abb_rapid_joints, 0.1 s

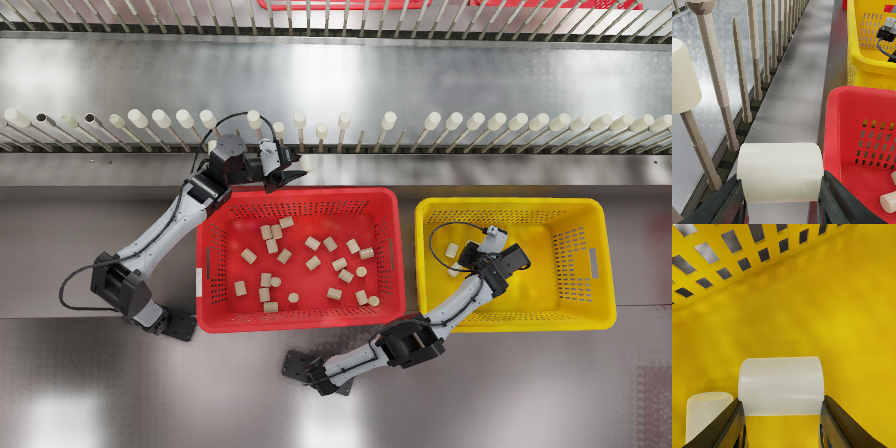R joints -39 136 119 -49 -15 -30, 465 -548 -46, 47 -4 -88, -9 -100 -1, 36. L joints -17 106 88 -5 39 13, 477 -20 157, 50 -81 -31, -84 -54 4, 36. Camera 202 -146 1081, 18 0 -98, 32 -95 6
T_ROB_R: MoveAbsJ [-38.5,136.4,119.2,-48.8,-15.5,-29.6], vmax, fine, tool0;
T_ROB_R: g_MoveTo 36.5;
T_ROB_L: MoveAbsJ [-16.6,105.7,87.6,-5.2,39.0,12.9], vmax, fine, tool0;
T_ROB_L: g_MoveTo 36.2;

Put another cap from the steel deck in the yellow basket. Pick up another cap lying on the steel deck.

T_ROB_R: MoveAbsJ [-39.8,137.5,118.6,-49.1,-15.5,-31.0], vmax, fine, tool0;
T_ROB_R: g_MoveTo 30.1;
T_ROB_L: MoveAbsJ [-18.4,109.2,93.4,-6.4,41.0,13.4], vmax, fine, tool0;
T_ROB_L: g_MoveTo 31.4;
